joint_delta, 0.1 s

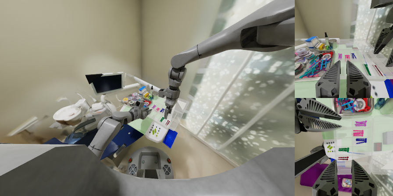R joints 32 -25 -133 -94 114 -60 1, 227 -132 94, -1 0 -100, 80 -60 -1, 61. L joints 96 16 14 -128 -3 49 -19, 301 11 79, 72 -51 -47, -58 -81 0, 25. Base. Camera -222 25 586, 81 1 -59, 1 -100 0

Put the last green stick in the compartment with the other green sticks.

R506491499489498502499499 L512505491477497511497502 B500500500
